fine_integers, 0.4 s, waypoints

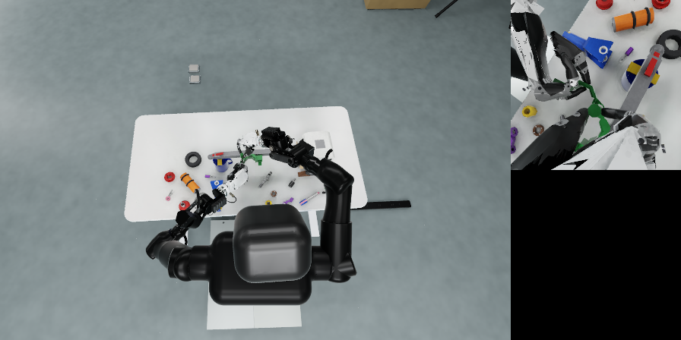R 439 72 213, -34 37 -86, 82 56 -9, 13, tips -17 124 197, -18 158 214, -29 117 165, -49 121 160, -70 124 156. L 397 92 142, 71 8 -70, 13 -99 1, 6, tips 20 115 205, 22 154 208, 30 114 157, 51 119 153, 72 125 149. Camera 2 26 1207, 35 -1 -94, 0 -100 1
43931,7162,21304,-12565,-23135,-2230,1310,-1716,12378,19703,-1791,15779,21384,-2867,11716,16484,-4942,12113,15991,-6983,12407,15551,39679,9205,14150,-28525,-1916,-12062,599,2018,11525,20493,2179,15381,20807,3012,11428,15746,5095,11927,15303,7168,12457,14882

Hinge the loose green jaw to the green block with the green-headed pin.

43783,7304,20779,-12535,-23143,-2221,0,-1706,12322,19728,-1790,15803,21387,-2867,11716,16484,-4942,12113,15991,-6983,12407,15551,39596,9232,14215,-28517,-1923,-12090,0,2016,11506,20497,2179,15389,20809,3008,11428,15737,5095,11927,15302,7168,12456,14882
